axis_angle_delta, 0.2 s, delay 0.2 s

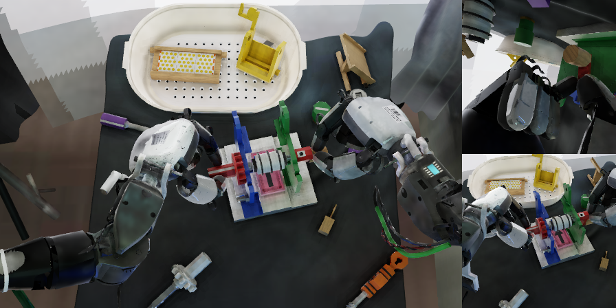R 462 -75 77, -12 83 -54, -98 -19 -7, 1, tips 17 87 76, 17 62 79, 20 76 14, 36 76 4, 53 77 -6. L 415 74 83, 24 -91 -35, 95 29 -10, 17, tips 43 -91 60, 38 -47 63, 22 -65 6, 36 -66 -10, 51 -64 -22. Camera 148 15 843, 36 5 -93, 8 -100 -2

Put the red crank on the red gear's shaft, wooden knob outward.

right position: 1.2 -3.5 0.3; rotation: -0.80 0.06 -0.60 8.4; gripper: 3.4; thumb: 0.0 0.2 0.1; index: 0.0 -0.2 0.1
left rotation: -0.74 0.66 -0.15 0.1; gripper: 0.0; thumb: 0.0 0.0 0.0
